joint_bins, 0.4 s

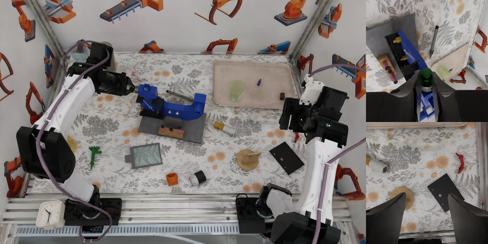R joints -22 55 61 -52 -13 -13, 240 -374 232, 70 -6 -71, -9 -100 -1, 63. L joints -12 92 84 -51 2 -88, 390 183 207, 48 -16 -86, 84 -18 50, 14. Camera -172 7 954, 49 -2 -87, -1 -100 2

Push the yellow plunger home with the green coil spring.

128 128 128 128 128 128 167 125 127 127 128 125 122 0
